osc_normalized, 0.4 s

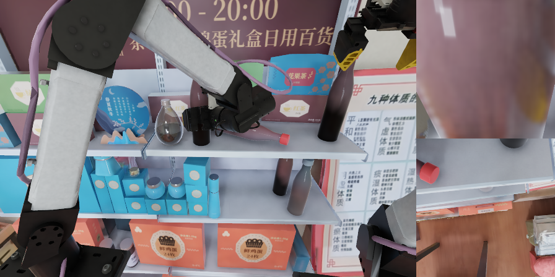R 278 -299 258, 46 -1 -89, -1 -100 0, 94. L 383 55 102, 77 59 -25, 59 -80 -6, 94. Camera -152 -37 311, 87 13 -47, 13 -99 -3

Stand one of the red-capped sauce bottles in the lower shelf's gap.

[0.000, 0.000, 0.000, 0.000, 0.000, 0.000, -1.00, 0.048, 0.088, -0.016, 0.014, 0.014, 0.017, -1.00]
